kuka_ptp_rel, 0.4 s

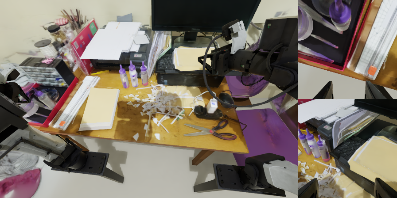R joints 17 60 51 -13 -22 -8, 320 -149 284, 71 60 -36, 64 -77 -1, 63. L joints 63 80 72 -69 14 45, 162 539 177, 32 7 -94, 28 -96 2, 35. Camera -83 0 562, 59 10 -80, 10 -99 -5

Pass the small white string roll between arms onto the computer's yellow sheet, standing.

R: GRIP(64.1)
L: PTP_REL {A1 1.83, A2 22.20, A3 23.66, A4 0.17, A5 -2.21, A6 -7.67}
L: GRIP(56.4)
